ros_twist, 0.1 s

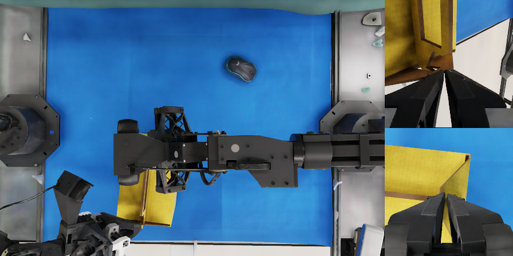R -30 78 222, -3 57 -82, 100 4 -1, 0. L -194 110 228, -6 -67 -74, -6 -74 67, 0. Camera 3 -3 722, 2 0 -100, 2 -100 0

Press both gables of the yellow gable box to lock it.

right_twist: {linear: {x: -0.007, y: 0.000, z: -0.007}, angular: {x: 0.00, y: 0.00, z: 0.00}}
right_gripper: {position: 0.000}
left_twist: {linear: {x: 0.029, y: -0.007, z: -0.018}, angular: {x: 0.00, y: 0.00, z: 0.00}}
left_gripper: {position: 0.000}
